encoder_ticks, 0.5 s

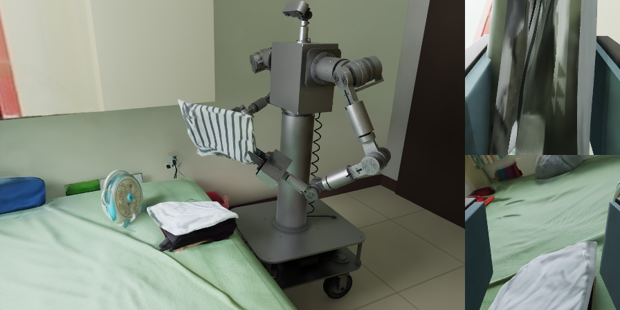R joints 72 -71 67 99 -35 10 -112, 349 -299 446, 83 54 -14, 45 -80 -39, 41. L joints -74 -66 145 -82 -17 -69 -2, 339 236 466, 66 -56 50, -74 -62 27, 27. Camera 855 1408 923, -33 -88 -34, -94 35 0
2871,1246,2806,3177,1645,2160,770,41,1208,1299,3700,1115,1855,1260,2020,27

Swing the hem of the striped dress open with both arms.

2934,1275,2758,3123,1712,2226,838,40,1209,1329,3700,1097,1847,1267,1889,0
